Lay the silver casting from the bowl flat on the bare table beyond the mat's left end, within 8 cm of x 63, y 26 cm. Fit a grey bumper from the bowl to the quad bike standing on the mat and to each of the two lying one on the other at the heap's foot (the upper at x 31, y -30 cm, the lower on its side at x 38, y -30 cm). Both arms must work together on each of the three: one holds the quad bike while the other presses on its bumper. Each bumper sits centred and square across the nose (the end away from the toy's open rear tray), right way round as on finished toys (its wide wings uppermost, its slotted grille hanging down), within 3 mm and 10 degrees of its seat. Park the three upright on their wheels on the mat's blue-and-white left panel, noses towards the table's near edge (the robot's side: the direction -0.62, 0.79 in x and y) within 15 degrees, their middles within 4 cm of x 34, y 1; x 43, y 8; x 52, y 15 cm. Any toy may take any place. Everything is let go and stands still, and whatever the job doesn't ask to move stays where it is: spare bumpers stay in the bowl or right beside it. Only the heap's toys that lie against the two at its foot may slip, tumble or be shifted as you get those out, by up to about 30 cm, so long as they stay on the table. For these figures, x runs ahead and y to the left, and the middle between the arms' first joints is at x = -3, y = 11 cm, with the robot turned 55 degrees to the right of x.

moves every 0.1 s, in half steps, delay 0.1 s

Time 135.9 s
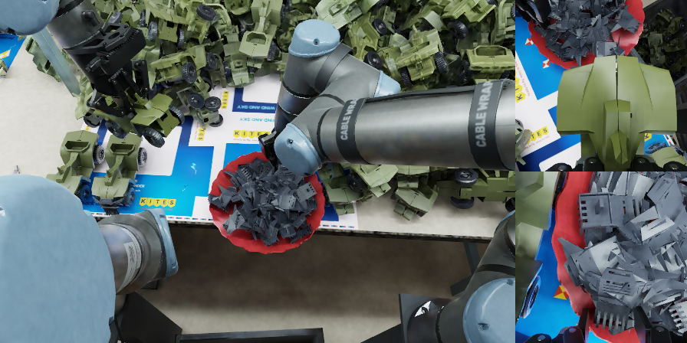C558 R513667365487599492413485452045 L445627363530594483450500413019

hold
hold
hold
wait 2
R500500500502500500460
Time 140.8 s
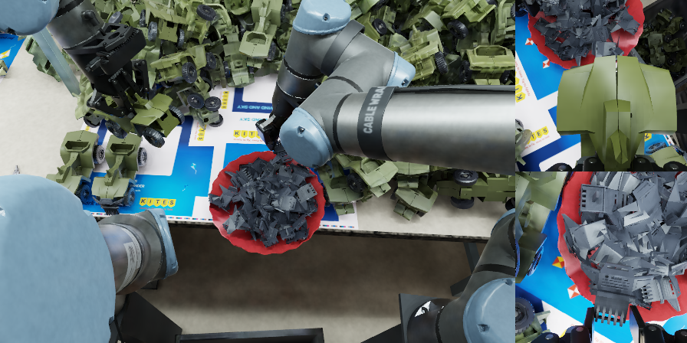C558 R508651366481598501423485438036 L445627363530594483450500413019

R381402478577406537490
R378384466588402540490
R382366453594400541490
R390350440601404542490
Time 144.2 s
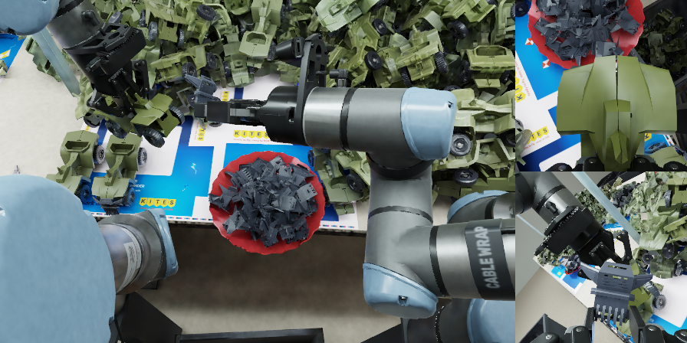C558 R479597343414534538551560562035 L445627363530594483450500413019

R500500502556478474490
R500500500530488487490
R500500502515494493490
R500500502506498497490
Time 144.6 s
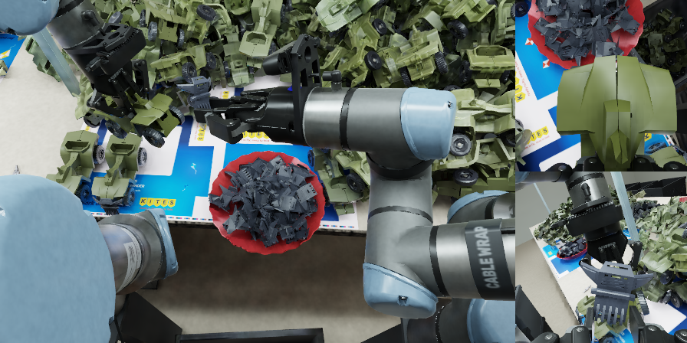C558 R479597342414534538549532582035 L445627363530594483450500413019

hold
hold
hold
hold
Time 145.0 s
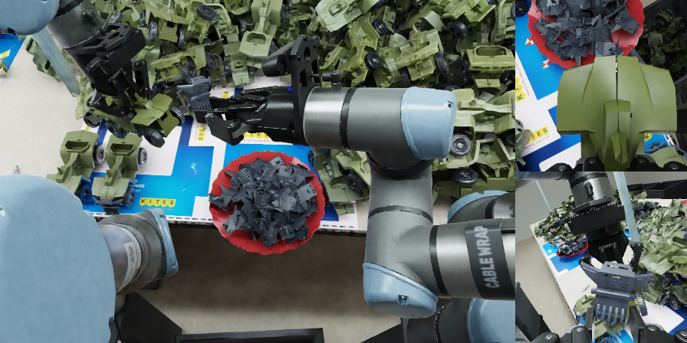C558 R479598343414534538548529583035 L445627363530594483450500413019

hold
R494510503504498497490
R481534509514494485490
R463570521527486471490
R449606531540478459490
R440632541548470449490
R442640542548468449490
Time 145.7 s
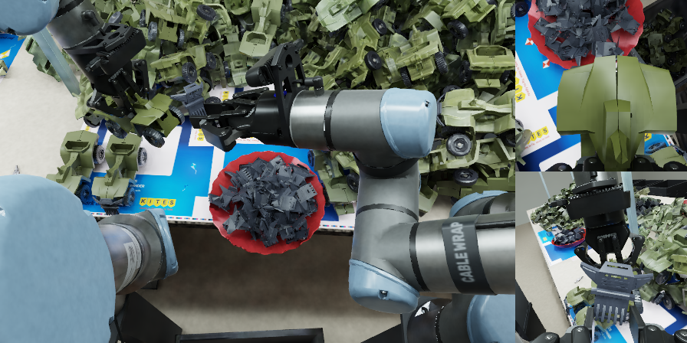C558 R475604345416540538547517587035 L445627363530594483450500413019

R454622536539472457490
R470588525527480471490
R482554515515488483490
R491528508508494490490
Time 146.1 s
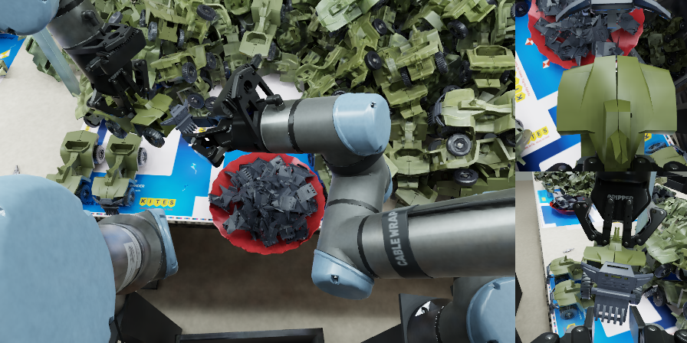C558 R469619349420548536537494593035 L445627363530594483450500413019

R496514503503496495490
R498506500
hold
hold
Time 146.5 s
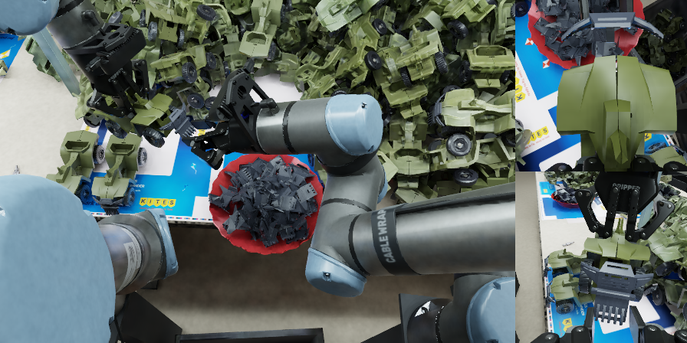C558 R468621350421550535535490593035 L445627363530594483450500413019

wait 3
R496498501
R492498503500504500490
R489498504
R489500504
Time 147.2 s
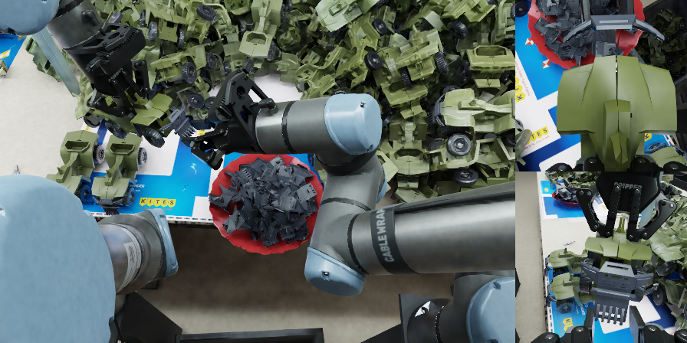C558 R468622350421550535535490593035 L445627363530594483450500413019

R489500504
R489502504
R490502504
R490504504
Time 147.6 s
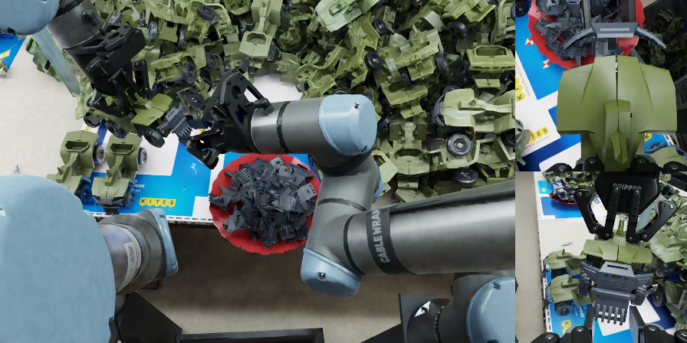C558 R467622351421550536536490593035 L445627363530594483450500413019

R490502504
R491502506
R491502506
R493502505
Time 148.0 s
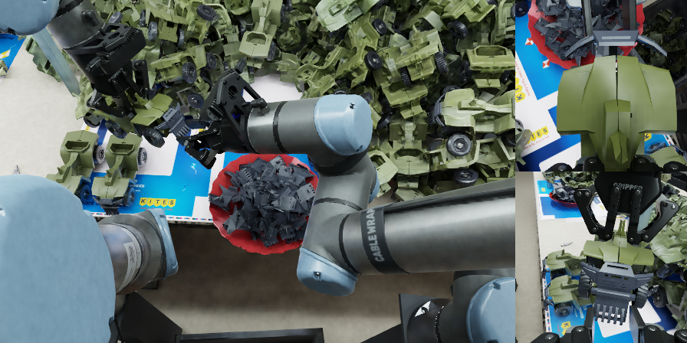C558 R466622351421550536536490593035 L445627363530594483450500413019

R493502505
R493502505
R493502505
R493502505
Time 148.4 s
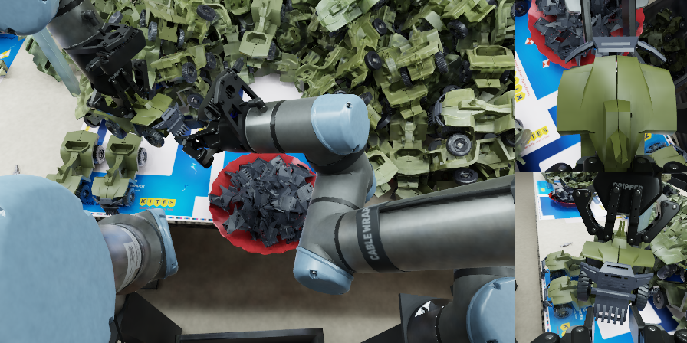C558 R465622352421550536536490593035 L445627363530594483450500413019

R492502503
R494502503
R496502503
hold
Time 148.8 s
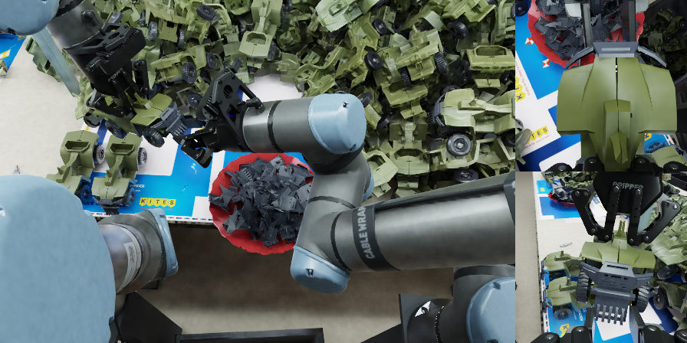C558 R464623352421550536536490593035 L445627363529594483450500413019

R500500500
R502498500
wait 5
R502498500500500500517
R502498500500500500517
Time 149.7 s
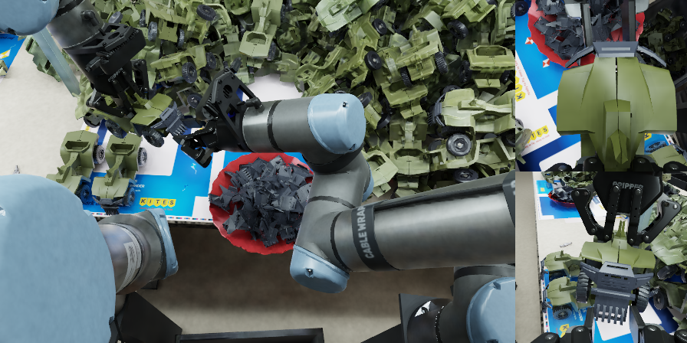C558 R464623352421550536536490593035 L445627363529594483450500413019

R502498500500500500517
R502498500502500500517
R502500500502500500515
hold
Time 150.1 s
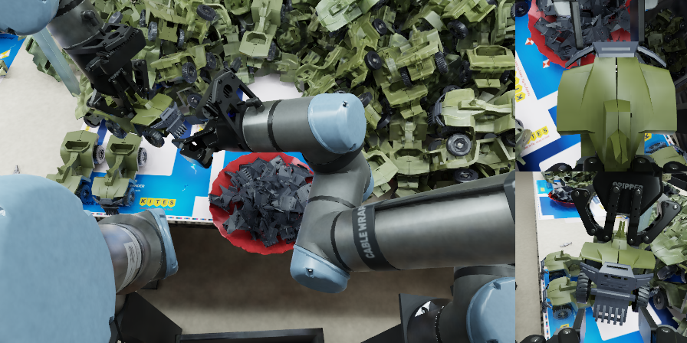C558 R464623352421550536536490593052 L445627363530594483450500413019

hold
hold
hold
hold
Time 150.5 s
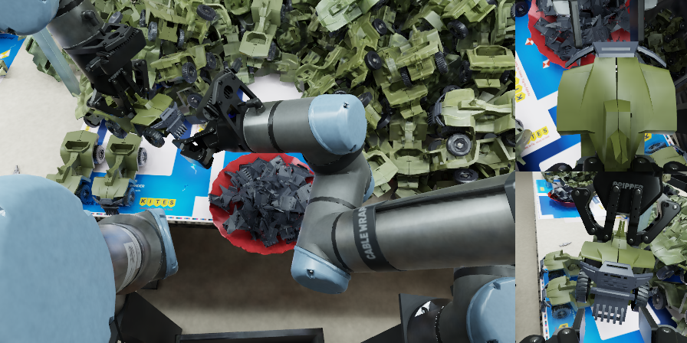C558 R464623352422550536536489593052 L445627363530594483450500413019

hold
R503490495498502502500
R518462485499502506500
R541428469498502511500
R567392452498504514500
R595368439497504521500
R616358431498504523500
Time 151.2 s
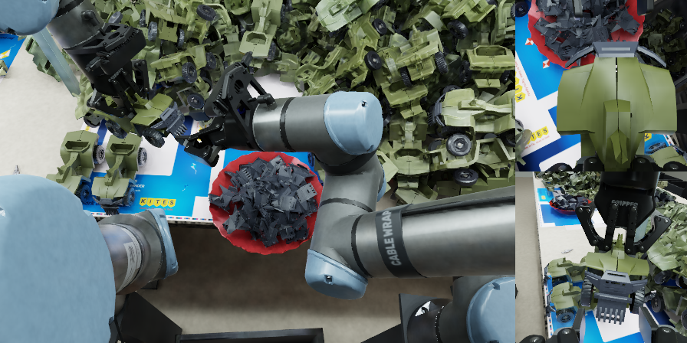C558 R468615349420547537537491592052 L445627363530594483450500413019

R630364429496504525500
R633382435496504525500
R620408445496502523500
R595436461497502517500
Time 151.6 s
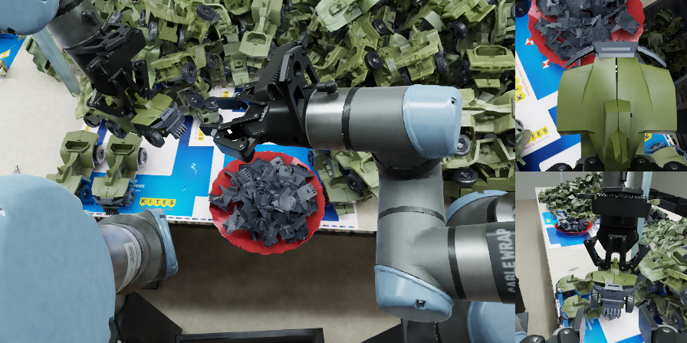C558 R483598340416539538540496592052 L445627363530594483450500413019

R565462475496502513500
R538480485497502507500
R519492493
R510498496
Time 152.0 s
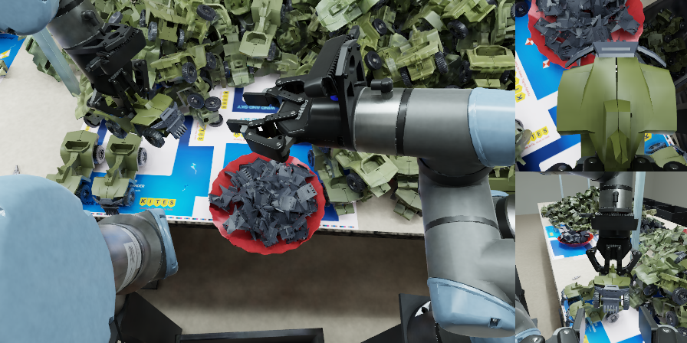C558 R492592337414534538541500591052 L445627363530594483450500413019

R504500499
hold
hold
hold
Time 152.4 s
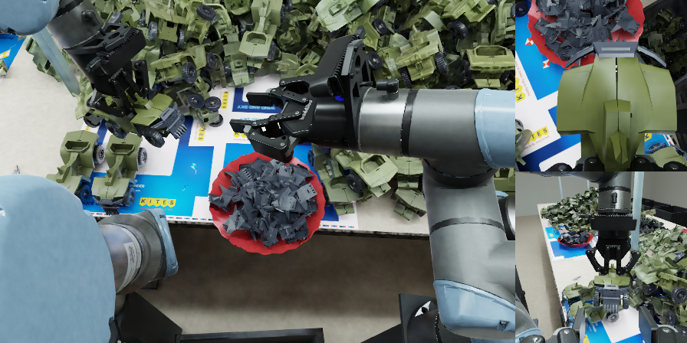C558 R493592336414534538541500591052 L445627363530594483450500413019

hold
L500504500502504500490
L502518498506516501490
L503538493513534504490
L506560489520556509490
L507580483526576512490
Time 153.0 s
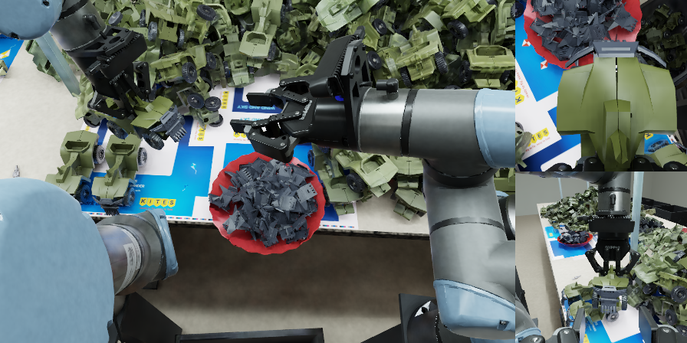C558 R493592336414535538541500591052 L445629363528594483445501416019

L508596478531594515490
L510604474533604517490
L511606472533610517490
L511600472531608517490
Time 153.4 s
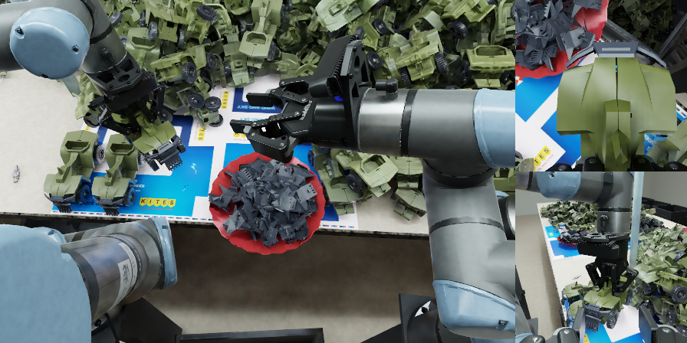C558 R493592336414535538541500591052 L446640360517598487419506442019

L509590472527600518490
L508576474523586514490
L505556481516564511490
L504536487512542508490
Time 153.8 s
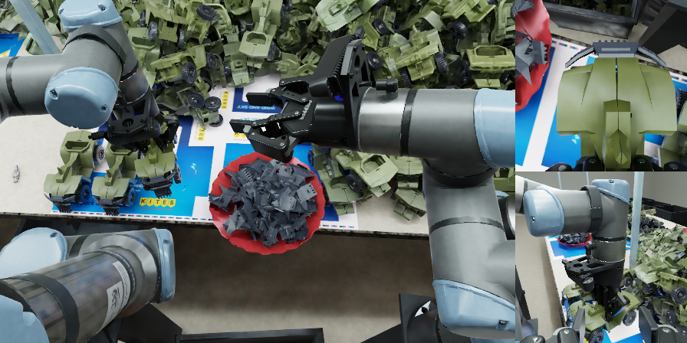C558 R493592336414534538541500591052 L447651357506600494402505480019

L503520491507524505490
L501510496505514503490
L500506498502506502490
hold
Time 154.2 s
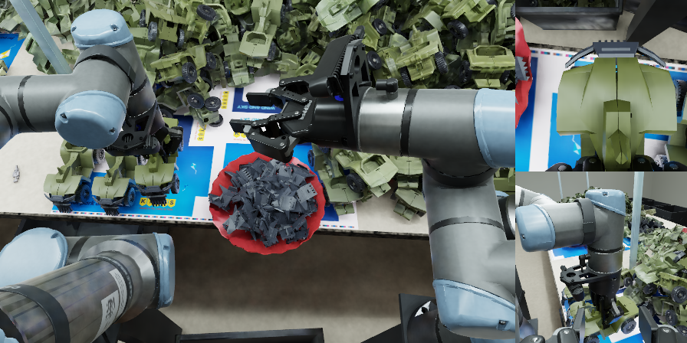C558 R493592336414534538541500591052 L448654356503600497400503494019

hold
hold
hold
hold
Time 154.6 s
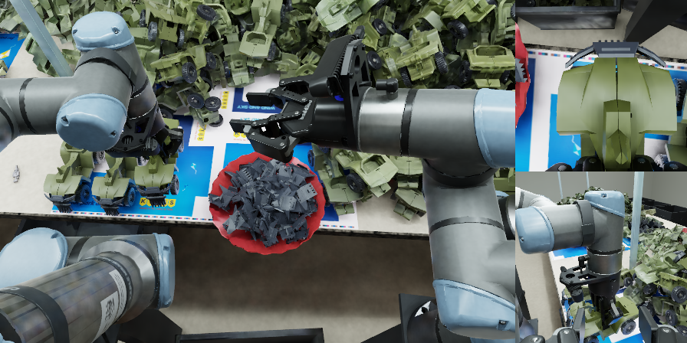C558 R493592336414534538541500591052 L448654356503600497400502495019

hold
L500510502500502500490
L501536508500506502490
L500570514502512502490
L501600516503518504490
L500610512505520503490
L501598506505518503490
